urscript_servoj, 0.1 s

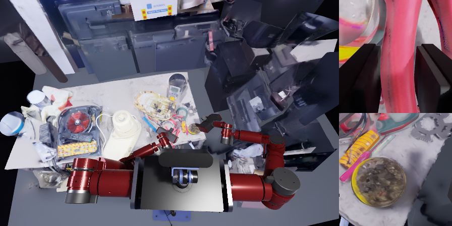R joints 157 -65 -15 89 39 -35 -133, 487 -179 153, 44 43 -79, 69 -72 0, 73. L joints -95 -114 149 -69 22 70 -32, 407 43 76, 37 -21 -90, -52 -86 -2, 20. Camera -85 47 1392, 46 1 -89, 3 -100 1
servoj([2.7463, -1.1278, -0.2571, 1.5517, 0.6775, -0.6110, -2.3289]) # right
rq_move(16) # right
servoj([-1.6569, -1.9926, 2.5984, -1.1958, 0.3808, 1.2291, -0.5583]) # left
rq_move(189) # left

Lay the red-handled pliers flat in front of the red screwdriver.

rq_move(20) # right
servoj([-1.6415, -1.9491, 2.5861, -1.2687, 0.3436, 1.2350, -0.4622]) # left
rq_move(255) # left
